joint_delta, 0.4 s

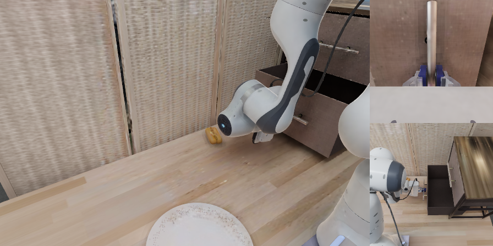R joints -27 26 26 -145 -94 88 123, 382 -210 141, 0 -99 -13, 1 13 -99, 12. Camera -80 513 567, 72 -46 -52, -53 -85 0

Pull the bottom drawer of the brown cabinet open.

R539505525502555470506488
